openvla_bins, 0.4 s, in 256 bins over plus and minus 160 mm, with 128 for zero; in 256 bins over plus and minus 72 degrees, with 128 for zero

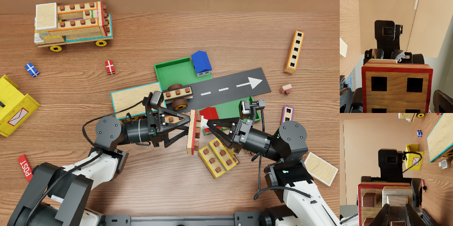R 105 30 716, -92 -34 21, 7 37 93, 17. L 39 30 708, 99 -13 -3, -8 -40 -91, 78. Camera 899, 0 -34 -94

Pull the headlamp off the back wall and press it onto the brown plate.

128 128 128 128 128 128 0 135 127 127 128 128 128 215
